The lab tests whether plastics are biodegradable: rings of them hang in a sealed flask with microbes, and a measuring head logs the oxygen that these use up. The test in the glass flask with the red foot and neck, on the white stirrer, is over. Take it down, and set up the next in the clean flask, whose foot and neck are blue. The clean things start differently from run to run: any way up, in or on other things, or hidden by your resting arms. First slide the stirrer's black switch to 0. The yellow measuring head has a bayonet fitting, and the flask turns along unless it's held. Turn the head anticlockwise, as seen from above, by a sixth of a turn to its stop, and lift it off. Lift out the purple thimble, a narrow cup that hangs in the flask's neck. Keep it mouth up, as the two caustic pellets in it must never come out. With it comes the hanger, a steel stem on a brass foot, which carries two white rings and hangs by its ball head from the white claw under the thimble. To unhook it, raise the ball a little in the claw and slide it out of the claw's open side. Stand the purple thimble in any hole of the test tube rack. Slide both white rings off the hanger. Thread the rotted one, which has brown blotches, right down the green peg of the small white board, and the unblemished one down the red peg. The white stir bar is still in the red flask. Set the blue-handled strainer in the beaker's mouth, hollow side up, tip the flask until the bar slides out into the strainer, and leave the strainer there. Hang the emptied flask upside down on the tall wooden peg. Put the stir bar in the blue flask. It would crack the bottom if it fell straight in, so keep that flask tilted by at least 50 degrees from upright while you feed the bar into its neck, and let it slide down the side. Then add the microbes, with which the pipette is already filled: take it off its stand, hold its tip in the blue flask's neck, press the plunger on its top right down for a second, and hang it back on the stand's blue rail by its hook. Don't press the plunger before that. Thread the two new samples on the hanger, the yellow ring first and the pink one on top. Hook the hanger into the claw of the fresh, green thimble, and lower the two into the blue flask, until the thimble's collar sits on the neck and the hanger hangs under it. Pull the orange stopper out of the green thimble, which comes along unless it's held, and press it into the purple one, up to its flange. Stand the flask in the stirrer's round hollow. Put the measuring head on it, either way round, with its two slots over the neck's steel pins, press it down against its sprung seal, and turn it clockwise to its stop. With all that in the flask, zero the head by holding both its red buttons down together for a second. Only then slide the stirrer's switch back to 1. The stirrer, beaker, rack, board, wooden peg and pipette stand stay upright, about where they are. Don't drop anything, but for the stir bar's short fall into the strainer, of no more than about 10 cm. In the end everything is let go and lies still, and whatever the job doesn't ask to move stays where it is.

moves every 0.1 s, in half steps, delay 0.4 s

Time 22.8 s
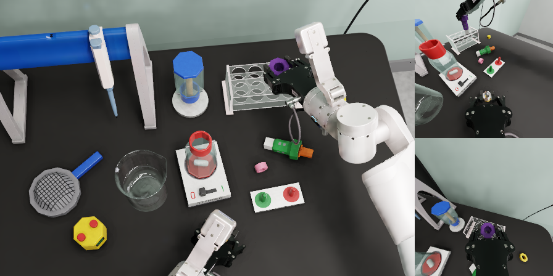C566 R535715383462548579590500543039e593685258 L512744308547558567582500442023e421708210

R502508500 L500456502
R502514500 L498444504
R500518500 L498438504
R500520498 L498438504
R500514498 L513446515502506498490
R500508498 L528452526502514498490
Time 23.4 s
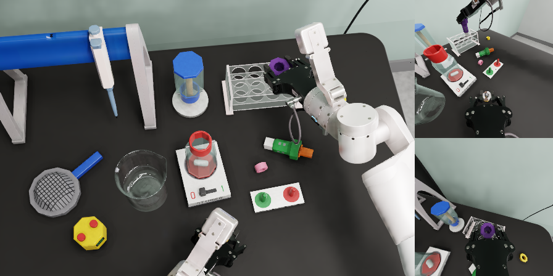C566 R535716383462548579590500543039e593685257 L512737307547558566581500442023e422708211

L552492550500510500490
L575528566
L562546549
L536544531
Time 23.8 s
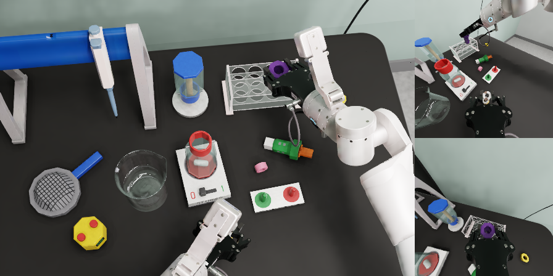C566 R535718383462548579590500543039e593686257 L515727309551558564578500438023e424707216

L511528517
L504510504
hold
hold
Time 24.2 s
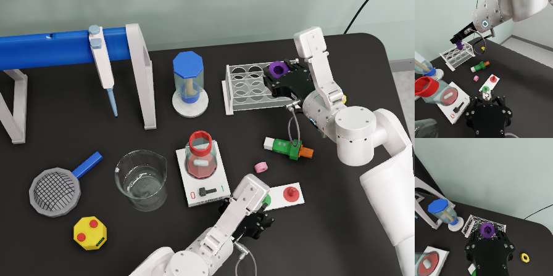C566 R535718383462548579590500543039e593686257 L526734319552557564578500437023e431706225

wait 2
R500514500 L509504511
R500528500 L518508522
R502542498 L522508526
R502542500 L522508528
R500540500 L513514517
